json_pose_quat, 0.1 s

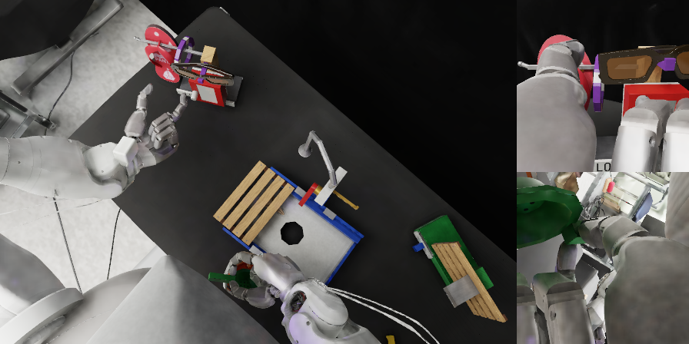R 187 35 140, -67 44 -60, -72 -58 38, 11, tips -38 -89 191, -36 -106 191, -19 -80 96, 0 -82 92, 20 -87 81. L 378 413 196, 84 31 44, 54 -56 -63, 69, tips -52 63 200, -51 142 200, -17 78 100, 1 80 93, 21 83 84. Camera 261 25 998, 15 14 -98, 68 -73 0
{"right": {"position": [0.187, 0.035, 0.140], "rotation": [0.019, -0.768, 0.457, 0.449], "gripper": 0.011, "thumb": [-0.038, -0.089, 0.191], "index": [-0.036, -0.106, 0.191], "middle": [-0.019, -0.080, 0.096], "ring": [0.000, -0.082, 0.092], "little": [0.020, -0.087, 0.081]}, "left": {"position": [0.378, 0.413, 0.196], "rotation": [0.457, -0.515, 0.113, -0.716], "gripper": 0.069, "thumb": [-0.052, 0.063, 0.200], "index": [-0.051, 0.142, 0.200], "middle": [-0.017, 0.078, 0.100], "ring": [0.001, 0.080, 0.093], "little": [0.021, 0.083, 0.084]}}

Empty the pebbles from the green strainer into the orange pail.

{"right": {"position": [0.200, 0.032, 0.140], "rotation": [0.037, -0.788, 0.442, 0.428], "gripper": 0.000, "index": [-0.036, -0.107, 0.191]}, "left": {"gripper": 0.071}}
